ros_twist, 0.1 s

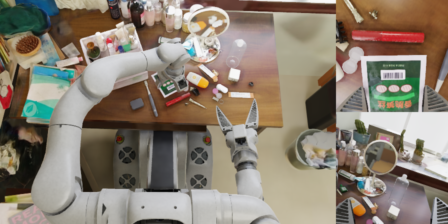R 368 -258 275, 94 0 -34, 11 -95 30, 119. L 559 -16 55, 15 9 -99, -50 86 0, 89. Camera -13 -10 1306, 32 -1 -95, 1 -100 1

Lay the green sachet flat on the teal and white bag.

right_twist: {linear: {x: 0.000, y: 0.000, z: 0.000}, angular: {x: 0.00, y: 0.00, z: 0.00}}
right_gripper: {position: 0.119}
left_twist: {linear: {x: -0.205, y: 0.087, z: 0.086}, angular: {x: 0.00, y: 0.00, z: 0.00}}
left_gripper: {position: 0.087}
